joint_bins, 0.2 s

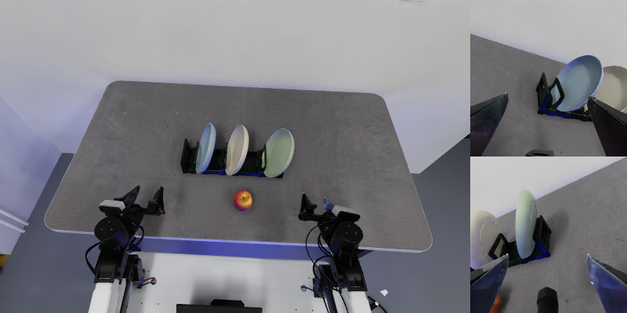R joints 4 9 11 -15 -8 25, 235 -263 146, 95 19 -26, 5 -89 -46, 86. L joints 2 2 7 -10 15 -18, 232 261 172, 97 -21 -13, -16 -93 32, 86. Camera -112 -10 913, 54 1 -84, 4 -100 1

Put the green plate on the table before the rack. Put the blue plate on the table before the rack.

149 136 131 129 153 132 137 125 140 130 134 130 130 135
